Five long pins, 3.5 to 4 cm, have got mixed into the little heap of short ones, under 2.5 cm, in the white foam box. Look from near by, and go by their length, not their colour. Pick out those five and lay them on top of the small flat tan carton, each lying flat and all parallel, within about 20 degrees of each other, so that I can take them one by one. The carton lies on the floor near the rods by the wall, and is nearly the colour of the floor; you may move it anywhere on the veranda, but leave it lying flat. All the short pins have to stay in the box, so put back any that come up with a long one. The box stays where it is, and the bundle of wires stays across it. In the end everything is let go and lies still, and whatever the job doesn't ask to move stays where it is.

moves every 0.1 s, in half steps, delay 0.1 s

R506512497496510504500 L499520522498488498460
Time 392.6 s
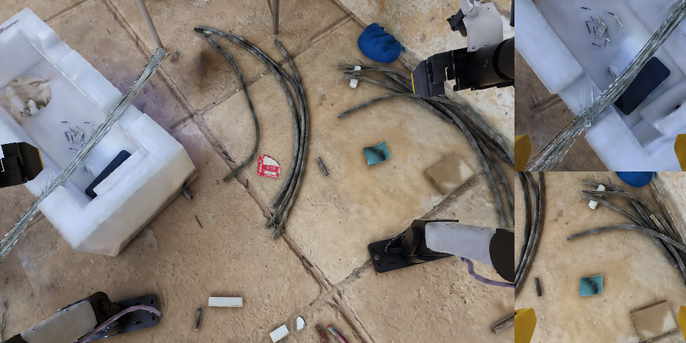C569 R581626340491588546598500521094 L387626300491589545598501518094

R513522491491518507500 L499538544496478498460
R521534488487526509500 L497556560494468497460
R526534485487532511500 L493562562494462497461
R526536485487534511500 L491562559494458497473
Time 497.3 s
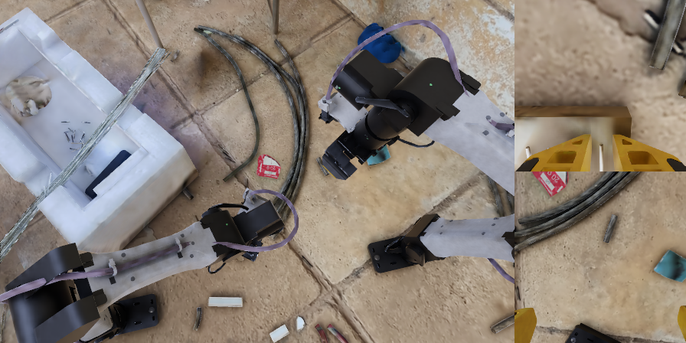C569 R542651315488599511572500570094 L486695279508598518590501457012

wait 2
L504482502502500496500
L509466505505500491500
L515438508510500481500
L519410510515500474500
L496386518511488477500
L469380525504476486500
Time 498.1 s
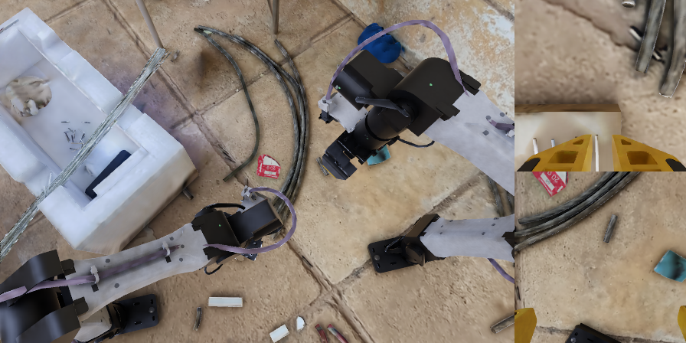C569 R542651315488599511572500570094 L487687280515596522590496457012

L445378540499462490500
L437370557502452486500
L424372564504448486500
L418378563503448488500
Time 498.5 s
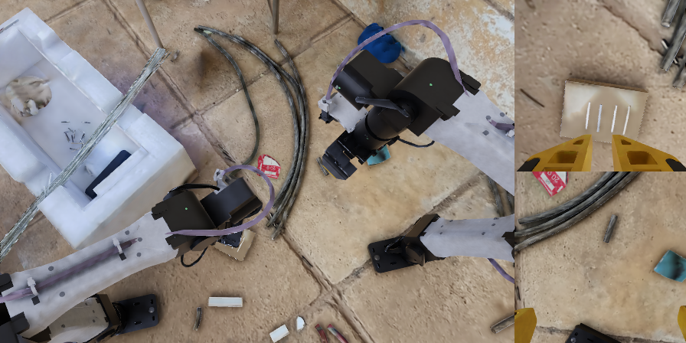C569 R542651315488599511572500570094 L474671286508598520598496478012

L425398556503454490500
L434416549505462491500
L439426541505468491500
L454438531505476493500
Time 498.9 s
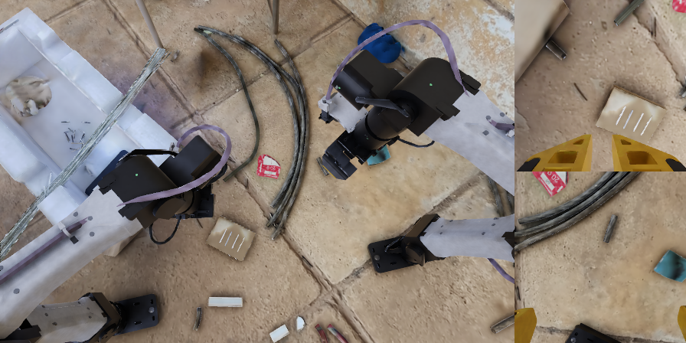C569 R542651315488599511572500570094 L461660294503598519600496502012

L454438531507476493500
L446438534507474493500
L433436541507470495500
L448446532507476495500
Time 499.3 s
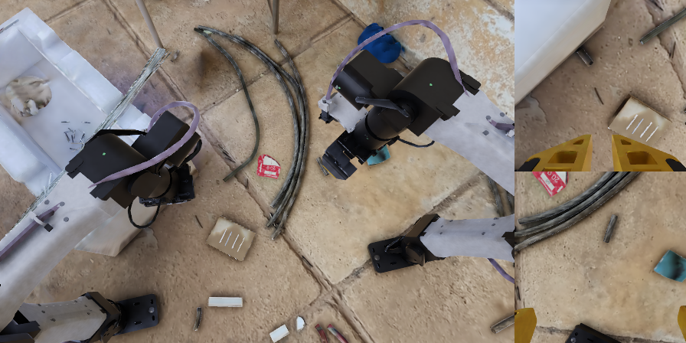C569 R542651315488599511572500570094 L452654299501598519598496517012

L448452532506478497500
L440456533504476498500
L429456542502470500500
L446466534502478500500
